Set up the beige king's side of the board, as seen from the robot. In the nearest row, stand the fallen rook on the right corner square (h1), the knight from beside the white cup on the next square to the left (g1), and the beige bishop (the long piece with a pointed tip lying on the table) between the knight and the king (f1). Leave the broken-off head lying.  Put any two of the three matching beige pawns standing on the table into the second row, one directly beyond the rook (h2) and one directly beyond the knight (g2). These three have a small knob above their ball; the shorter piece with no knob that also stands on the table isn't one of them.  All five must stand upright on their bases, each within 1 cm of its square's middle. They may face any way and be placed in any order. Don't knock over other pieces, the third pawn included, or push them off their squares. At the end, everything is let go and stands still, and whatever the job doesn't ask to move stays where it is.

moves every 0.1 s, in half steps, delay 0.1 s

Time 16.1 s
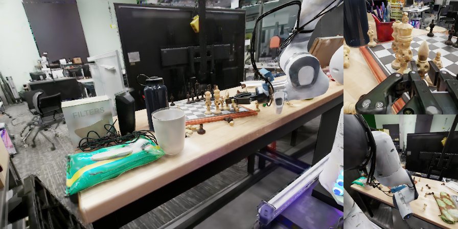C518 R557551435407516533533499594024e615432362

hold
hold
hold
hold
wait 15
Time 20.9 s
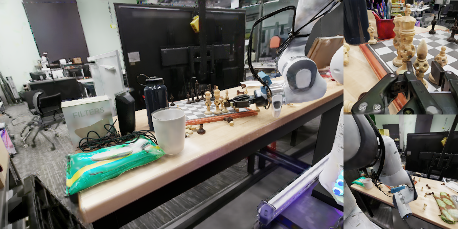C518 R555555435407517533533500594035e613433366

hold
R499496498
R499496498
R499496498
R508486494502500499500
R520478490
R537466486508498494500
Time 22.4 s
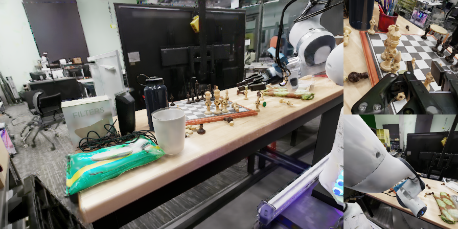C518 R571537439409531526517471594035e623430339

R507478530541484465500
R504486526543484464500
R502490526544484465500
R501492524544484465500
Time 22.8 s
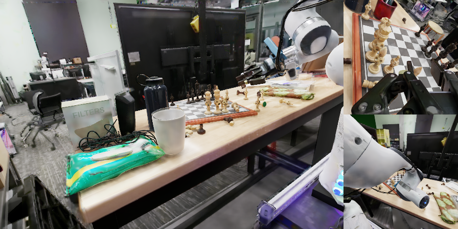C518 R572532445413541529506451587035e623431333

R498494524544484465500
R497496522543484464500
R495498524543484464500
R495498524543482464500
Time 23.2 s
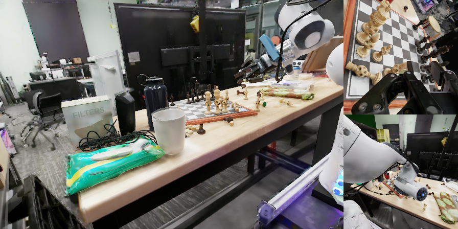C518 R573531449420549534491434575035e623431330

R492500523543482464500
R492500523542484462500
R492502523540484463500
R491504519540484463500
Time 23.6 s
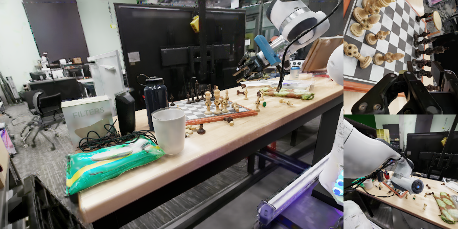C518 R572530453428557539472424559035e622432328

R491504519539482462500
R493508515539482462500
R494508512536482461500
R496512508535480460500
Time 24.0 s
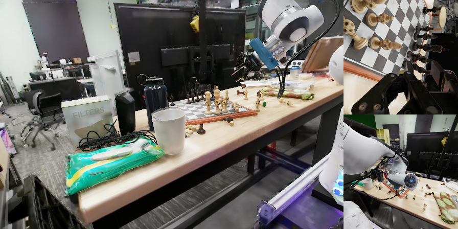C518 R572530455437562547453422541035e621432327

R496514505534480458500
R499516498533480456500
R501520492530480456500
R505528479527478453500
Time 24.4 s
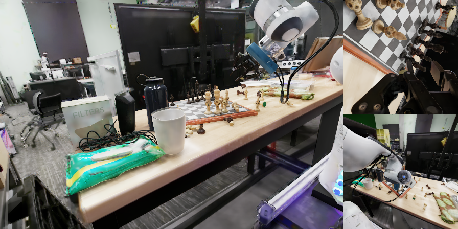C518 R572530457447566553435428524035e620432326

R508534470525478452500
R510542456522478449500
R511546445521478450500
R510554433519476449500
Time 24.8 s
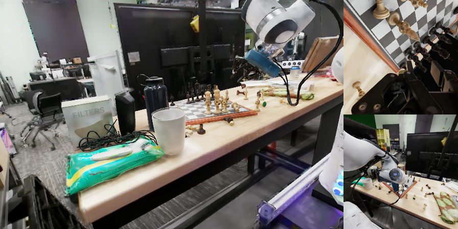C518 R573533454459570559418443510035e619432326

R509562424517476448500
R507550442510480460500
R505550452508482467500
R503546463506484471500
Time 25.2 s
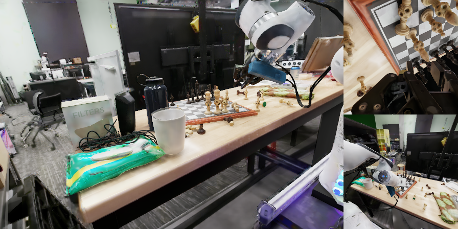C518 R573539444470573561407462500035e614433323

R504548468507486472500
R503542473505486476500
R500538480504488482500
R496532488503488488500
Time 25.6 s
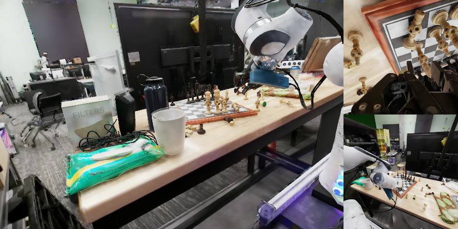C518 R573545439477575562403474495035e606434320

R496528491503488490500
R492526493502488493500
R491526494502490493500
R489526495504490495500
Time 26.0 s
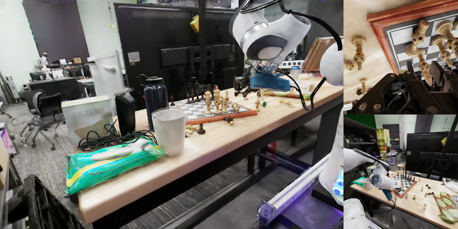C518 R573548437480576562402480493035e601435318

R489526495504490495500e468506504
R490518500503490498500e480502507
R491510504502490499500
R488504511501492502500
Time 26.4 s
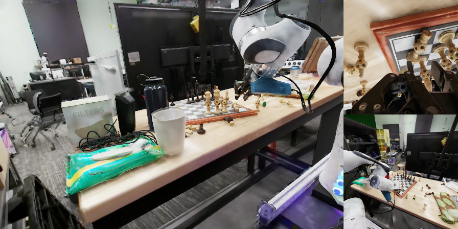C518 R573551435482576563402483492035e597436317

R487504512501492502500
R487504512501492502500
R488504511501492502500
R490504510501494502500
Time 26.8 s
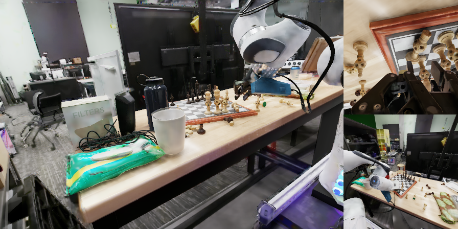C518 R573551435481575563402483490035e597436317

R494504505
R494506502
R497506500
R498506497
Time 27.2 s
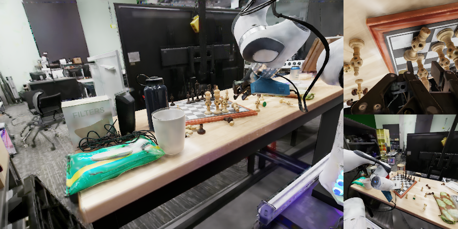C518 R572551436479575563402482488035e596436317

R498504497
R499502498
hold
hold
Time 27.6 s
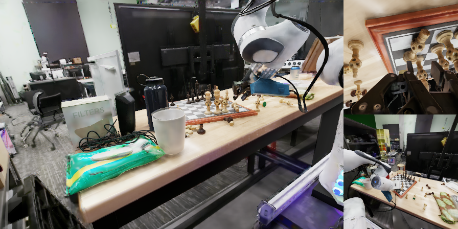C518 R571551436479575563402482488035e595436318

hold
R498516501
R496532501499504498500
R495544506
R495548511
R498540514
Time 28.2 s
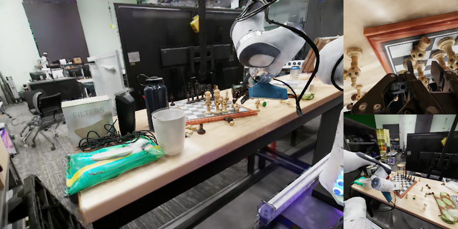C518 R570556436480575562402483489035e590437319

R499530513
R500518510
R500510507
R498504504
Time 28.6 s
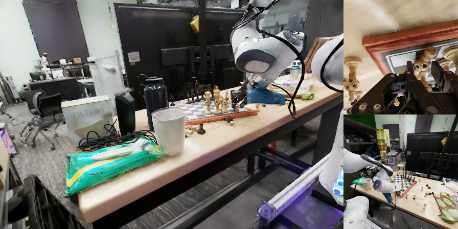C518 R570561437480576562402483490035e584439322

R500502503
Re491506491
Re491506491
hold
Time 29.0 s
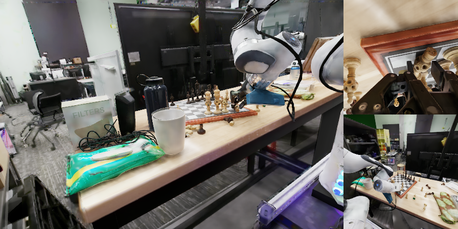C518 R570561438480576562402483490035e583439323

hold
R503496500
R503496500
R503498500
hold
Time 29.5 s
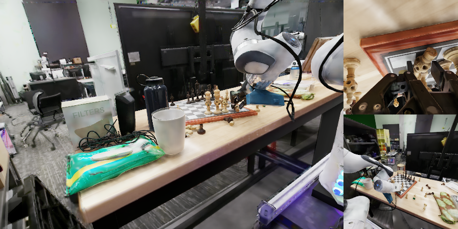C518 R570561438480576562402483490035e582439323

hold
R503500498500500500464
R503502498500500500464
R503502498500500500467
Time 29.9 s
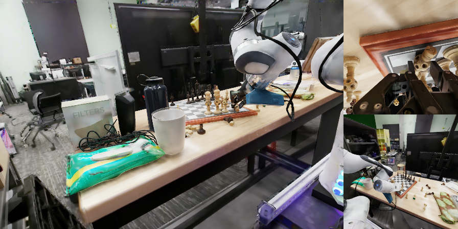C518 R570561438480575563402483490029e582440322

R502502496500500500475
R502502496500500500475
R500502497500500500475
hold
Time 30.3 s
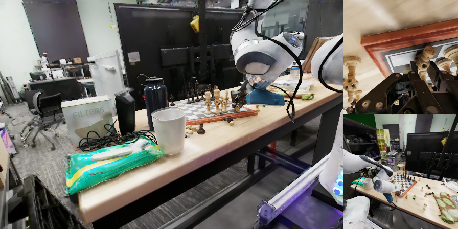C518 R570561438480575563402483490025e582440321

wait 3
R501494494
R502488493
R503472490
R503456488
R505440486
R505430484
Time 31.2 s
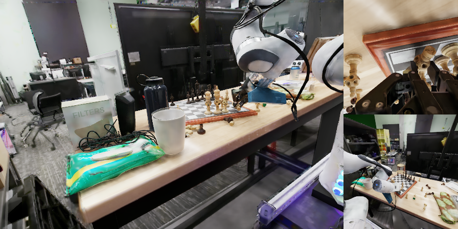C518 R571558437480575563402482489025e586439319

R505448489
R504468492
R506488498
R510494500
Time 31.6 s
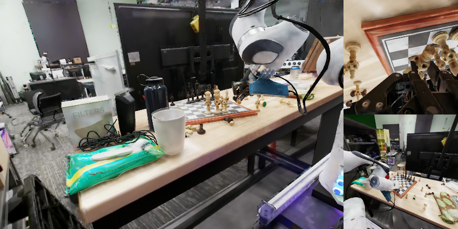C518 R570551435479575563402482489025e595437316

R511494502
R510494503
R507494502
hold
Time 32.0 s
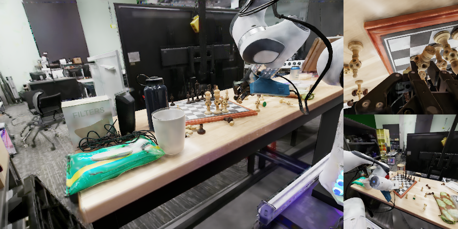C518 R571551435480575563402482489025e596437316

hold
hold
hold
hold
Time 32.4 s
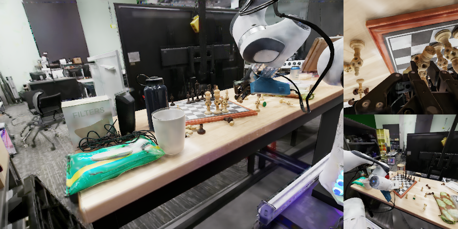C518 R572550435480575563402483490025e597437316

hold
hold
hold
hold
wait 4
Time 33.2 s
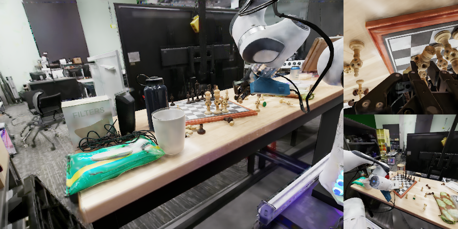C518 R571550435480575563402483490025e597436316

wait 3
R504476495498502504490
R507450490496504508490
R506432481493510520490
R503426470488516531490
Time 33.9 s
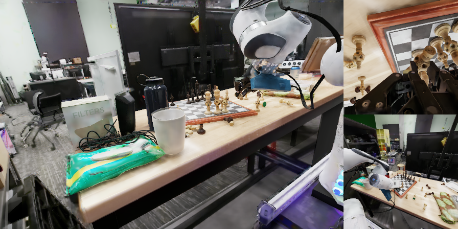C518 R573546435480575563402481492025e605435318

R500434463485520541490e700504537
R499436461484522549490e688522523
R498438460485522553490
R497440455485522558490
